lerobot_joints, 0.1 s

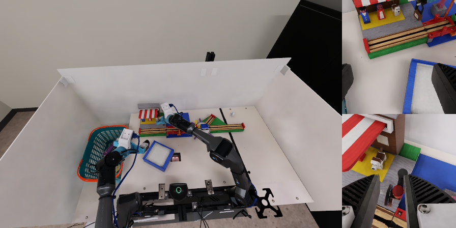R joints 43 125 -113 -23 40 34, 479 97 141, 65 29 -70, 40 -92 -1, 27. L joints 10 52 -44 -33 47 46, 276 247 211, 71 -28 -65, -35 -94 1, 90. Camera -68 77 866, 62 -3 -79, -7 -100 -1
{"right_j1.pos": 43.4, "right_j2.pos": 125.4, "right_j3.pos": -112.5, "right_j4.pos": -22.9, "right_j5.pos": 40.3, "right_j6.pos": 34.1, "right_grip.pos": 29, "left_j1.pos": 9.7, "left_j2.pos": 51.6, "left_j3.pos": -44.0, "left_j4.pos": -33.4, "left_j5.pos": 47.3, "left_j6.pos": 46.1, "left_grip.pos": 96}

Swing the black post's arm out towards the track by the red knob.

{"right_j1.pos": 46.6, "right_j2.pos": 129.3, "right_j3.pos": -119.8, "right_j4.pos": -29.6, "right_j5.pos": 48.9, "right_j6.pos": 45.4, "right_grip.pos": 28, "left_j1.pos": 9.7, "left_j2.pos": 51.6, "left_j3.pos": -44.0, "left_j4.pos": -33.4, "left_j5.pos": 47.3, "left_j6.pos": 46.1, "left_grip.pos": 97}
